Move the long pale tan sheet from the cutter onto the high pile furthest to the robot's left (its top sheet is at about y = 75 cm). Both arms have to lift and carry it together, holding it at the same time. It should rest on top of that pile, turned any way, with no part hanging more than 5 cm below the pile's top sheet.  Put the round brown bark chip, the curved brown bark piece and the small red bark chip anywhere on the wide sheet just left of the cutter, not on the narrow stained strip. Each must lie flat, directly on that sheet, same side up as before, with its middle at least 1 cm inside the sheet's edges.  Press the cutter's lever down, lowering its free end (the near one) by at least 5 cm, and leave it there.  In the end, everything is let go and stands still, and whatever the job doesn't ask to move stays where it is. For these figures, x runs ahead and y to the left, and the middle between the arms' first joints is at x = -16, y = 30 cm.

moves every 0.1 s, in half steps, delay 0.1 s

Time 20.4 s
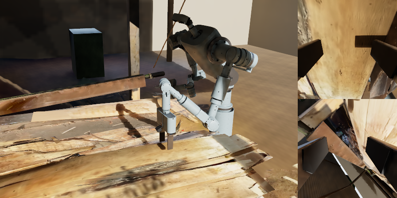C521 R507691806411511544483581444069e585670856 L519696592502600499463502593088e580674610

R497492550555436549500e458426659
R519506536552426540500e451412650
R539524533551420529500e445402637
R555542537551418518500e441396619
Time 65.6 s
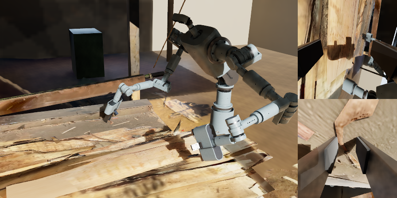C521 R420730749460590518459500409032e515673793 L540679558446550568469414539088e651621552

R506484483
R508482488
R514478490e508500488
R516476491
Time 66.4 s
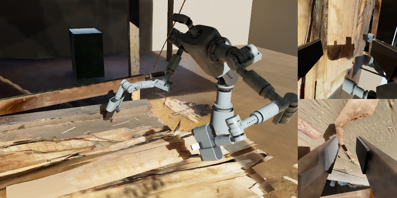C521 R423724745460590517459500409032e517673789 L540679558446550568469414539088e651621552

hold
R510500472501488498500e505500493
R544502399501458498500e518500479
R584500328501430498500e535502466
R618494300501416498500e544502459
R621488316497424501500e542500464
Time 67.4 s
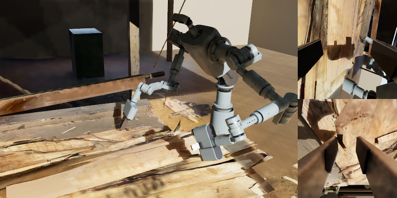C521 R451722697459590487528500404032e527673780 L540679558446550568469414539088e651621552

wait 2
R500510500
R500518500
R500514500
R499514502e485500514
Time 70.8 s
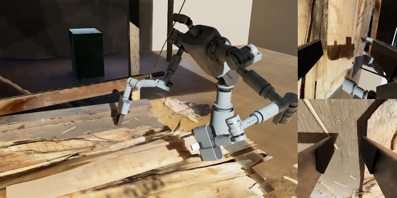C521 R441724740482598500526504403047e515674798 L540679558446550568469414539088e651621552

R473476671499502472500e471502570
R485474633497500480500e478500556
R491482580497500490500e488500534
R496494528e495500513
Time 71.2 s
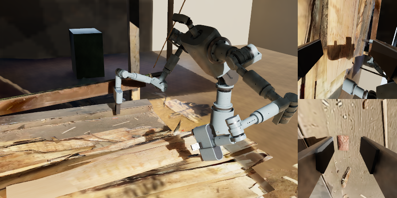C521 R438720765495600499525500403047e511674807 L540679558446550568469414539088e651621552

R499498504
hold
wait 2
R494510498
R491522497
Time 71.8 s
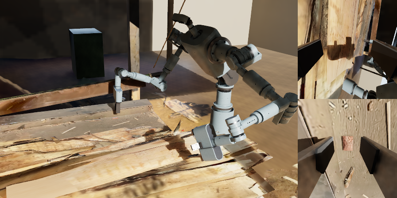C521 R438720765495600498525500403047e510674808 L540679558446550568469414539088e651621552

R490520499
R491520497500502500500
R489524496
R489524496
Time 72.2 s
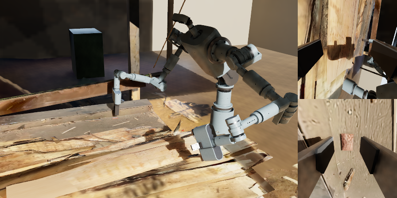C521 R435726764495600499525500403047e511674807 L540679558446550568469414539088e651621552

R489524496499502502500
R493516495
R494516498
R492524497
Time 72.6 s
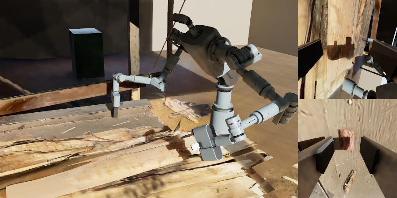C521 R433730763494600498524500403047e511674806 L540679558446550568469414539088e651621552

R496520499
R500512500
R500510500
R500510500
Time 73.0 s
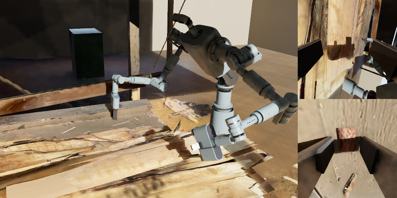C521 R432732763493600498524499403047e511674806 L540679558446550568469414539088e651621552

R500508500
R500504500500500500495
R500502500500500500495
R502502501500502500493
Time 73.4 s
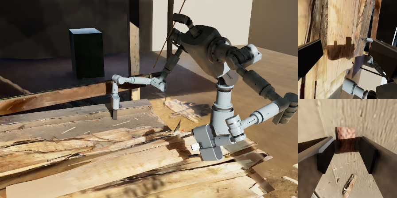C521 R432732762493600498524499403042e511674806 L540679558446550568469414539088e651621552

R502502501500502500495
R501502503500500500493
R499500502500500500495
R502500501501500498493
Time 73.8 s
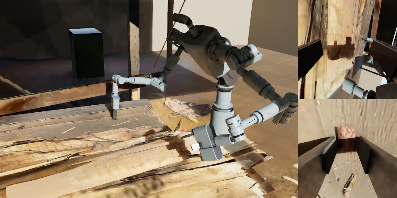C521 R432732762493600498524499403034e511674806 L540679558446550568469414539088e651621552

R502502501501500498493
R500500500500500500493
R500500500500500500493
R500502500500500500493
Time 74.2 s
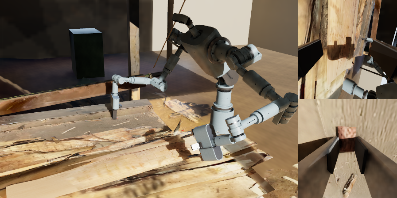C521 R432732762493600498524499403026e511674806 L540679558446550568469414539088e651621552

R500502500500500500493
R502500501500500500495
R502500501500500500495
R500502500500500500506
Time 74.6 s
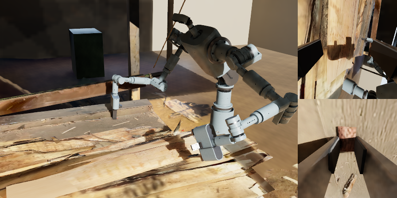C521 R432732762493600498524499403026e511674806 L540679558446550568469414539088e651621552

hold
R502494501
R503488499
R508484490
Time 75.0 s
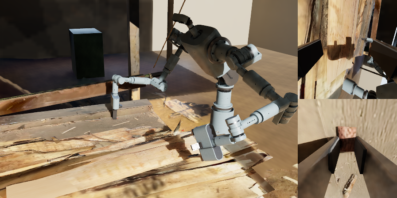C521 R433732763494600498524500403026e511674806 L540679558446550568469414539088e651621552

R510482484
R510482484
R511480487
R512478489
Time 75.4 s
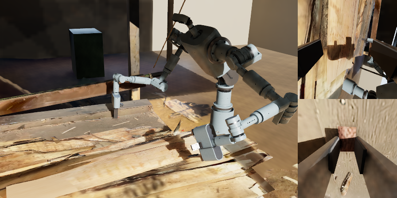C521 R435728760494600498524500403026e512674805 L540679558446550568469414539088e651621552

R513478492
R511482493
R505492498
hold
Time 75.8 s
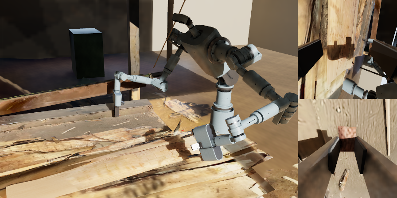C521 R437725759494600498524499403026e512675803 L540679558446550568469414539088e651621552

hold
hold
R515504469500490500500e505500487
R559510394501464498500e515498457
R615510314501436496500e530494422
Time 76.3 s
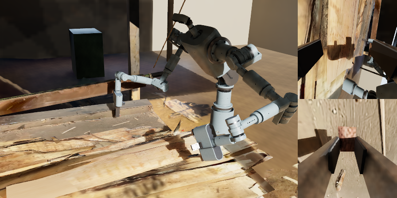C521 R442725749494600498536500407026e515674798 L540679558446550568469414539088e651621552

R657500274501420498500e542488400
R672490279498418499500e548482400
R655482322497430501500e545482416
R605484391499456504500e530486447
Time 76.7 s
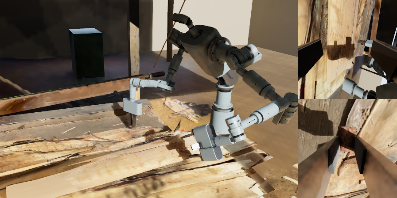C521 R479723701497600494583499445026e522671781 L540679558446550568469414539088e651621552

R543492458499484502500e514494479
R506498494
hold
hold
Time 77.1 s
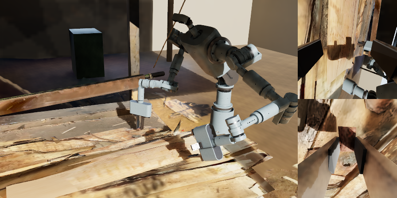C521 R482723698497600494586499448026e525670777 L540679558446550568469414539088e651621552

hold
R500510500
R500520500
R500514500
R500514500e487500512
R500516500e485500514
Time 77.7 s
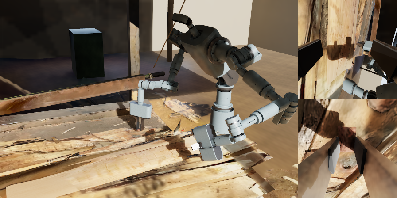C521 R483727698497600494586499449026e524671777 L540679558446550568469414539088e651621552

R499512504
R499508502
R500510500
R500506500
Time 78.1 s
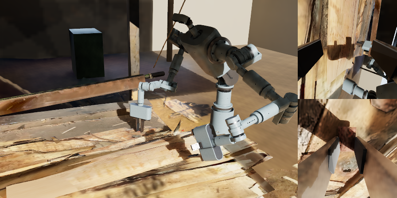C521 R482729698497600494586500449026e523671779 L540679558446550568469414539088e651621552

hold
R500500500500500500515
R500500500500500500515
hold
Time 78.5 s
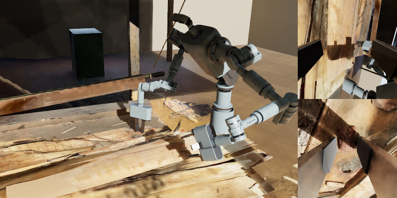C521 R482729698497600494586500449041e523671779 L540679558446550568469414539088e651621552

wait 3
R500494500
R500488500
R500482500e483496505
R500476500e482494504
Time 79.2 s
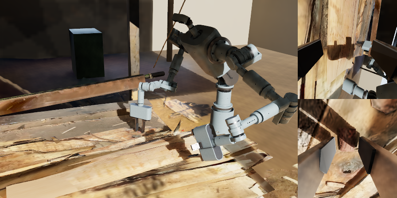C521 R483727698497600494586499448041e522670779 L540679558446550568469414539088e651621552

R496474501
R498474499
R501484498
R499496497
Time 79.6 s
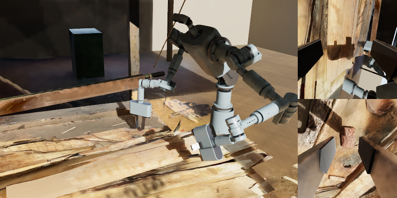C521 R482723699497600495586500449041e521670779 L540679558446550568469414539088e651621552

hold
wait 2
R485494512499500502500e498502506
R442480543502504511500e491506520
R391458584505508523500e483510536
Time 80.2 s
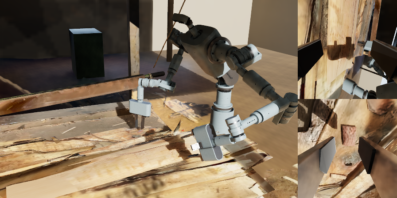C521 R477721702493600495585503447041e519670782 L540679558446550568469414539088e651621552

R349434631508514532500e477512553
R329410677511522540500e472514566
R332388720515528541500e471512575
R351370757519534541500e472510579
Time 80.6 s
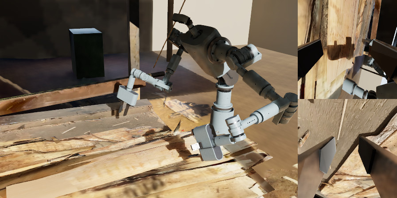C521 R438698747462592510568535436041e514673796 L540679558446550568469414539088e651621552

R387360774522540540500e473506582
R430358774521544537500e478504579
R471368755518542532500e483500572
R501388717515538524500e486498563
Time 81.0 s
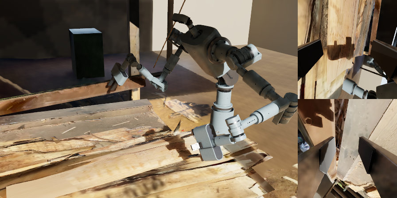C521 R424671799448578535537558428041e510674809 L540679558446550568469414539088e651621552

R518420659511530517500e488496545
R516452593505518510500e494498528
R505482534501508503500e497498509
R500498506
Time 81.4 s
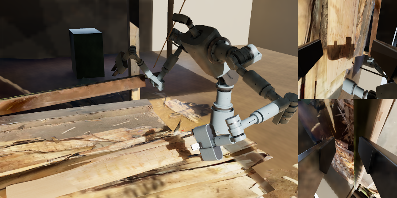C521 R427659822448571548521565427041e508674816 L540679558446550568469414539088e651621552

hold
Re498498512
Re497498516
Re497498516
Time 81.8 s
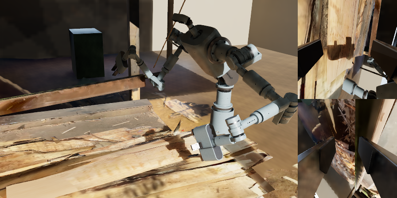C521 R427659822448571548521564427041e509674816 L540679558446550568469414539088e651621552

Re497498516
R500512500500500500476
R500524500500500500476
R502526501500500500492
R502526501500500500481
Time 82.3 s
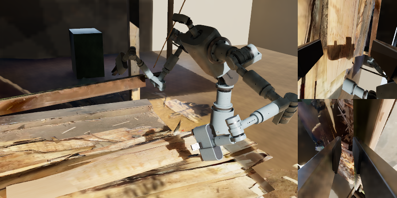C521 R426663822448571547521565427011e512676816 L540679558446550568469414539088e651621552

R502528501500500500482
R502530501
R502530501
R502524501
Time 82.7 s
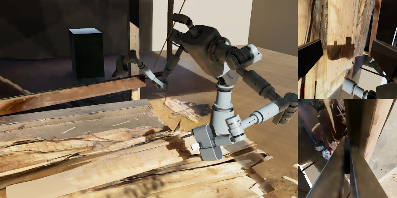C521 R427668822447571547521565427000e516677818 L540679558446550568469414539088e651621552

R501524498
R500526500
R502524501
R502524501e521508495
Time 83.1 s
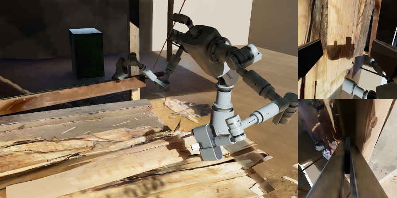C521 R426672822447570547520565427000e519679818 L540679558446550568469414539088e651621552

R502524501e519508494
R503520499
R502518501
R500518500
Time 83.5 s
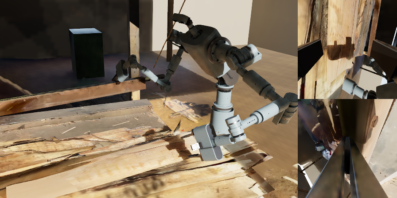C521 R426677822447570548520565427000e523680818 L540679558446550568469414539088e651621552

R502516501
R502514501
R500510500
R502510501
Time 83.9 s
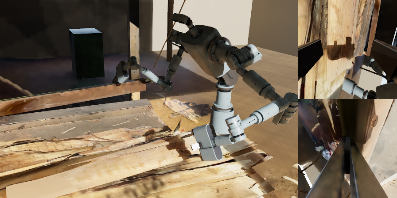C521 R426679822447570548521565427000e524681819 L540679558446550568469414539088e651621552

R503510499
R501510498
R500510500
R502510501
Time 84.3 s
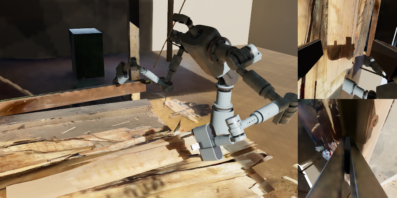C521 R426680822447570548520565427000e525681819 L540679558446550568469414539088e651621552

R502510501
R500508500
R501506498
R502506501
